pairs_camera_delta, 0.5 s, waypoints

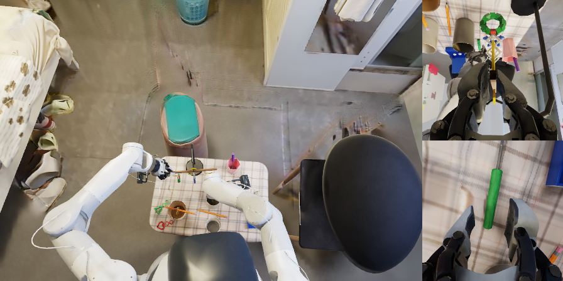R 129 277 1421, 50 29 82, 20 88 -43, 39. L -184 146 1238, 49 33 81, -8 -90 42, 8. Camera 1433, 2 -42 -91

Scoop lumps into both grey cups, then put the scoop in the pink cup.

R: position x=+6 y=+5 z=+13 rotation rx=-0.1 ry=+0.0 rz=+0.0 grip=-1 | L: position x=+0 y=+0 z=+0 grip=-8
